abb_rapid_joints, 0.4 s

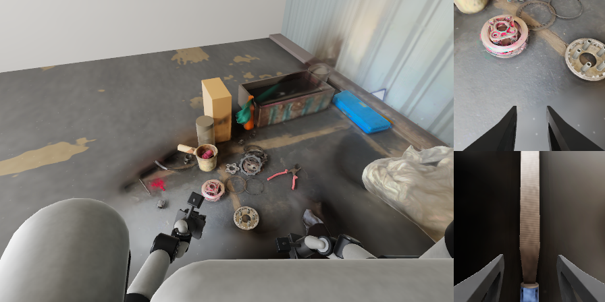R joints 1 10 5 -42 -64 -38 -52, 349 -138 51, -6 57 -82, 100 9 -1, 49. L joints 20 21 -9 -91 -3 13 -18, 466 156 140, 67 -34 -66, -45 -89 0, 27. Torso joints 173. Base. Camera 63 61 892, 70 0 -71, 0 -100 0
T_ROB_R: MoveAbsJ [0.8,9.8,4.8,-42.5,-64.3,-38.4,-51.5], vmax, fine, tool0;
T_ROB_R: g_MoveTo 49.0;
T_ROB_L: MoveAbsJ [20.5,20.7,-8.5,-91.0,-3.1,12.8,-17.9], vmax, fine, tool0;
T_ROB_L: g_MoveTo 27.5;
Set_torso [173.4];
Set_base [0.0,0.0,0.0];

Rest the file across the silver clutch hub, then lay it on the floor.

T_ROB_R: MoveAbsJ [1.2,7.9,5.3,-42.5,-66.9,-37.4,-50.9], vmax, fine, tool0;
T_ROB_R: g_MoveTo 49.5;
T_ROB_L: MoveAbsJ [21.2,21.9,-8.6,-94.4,-2.3,14.9,-17.9], vmax, fine, tool0;
T_ROB_L: g_MoveTo 28.4;
Set_torso [161.4];
Set_base [0.0,0.1,0.0];
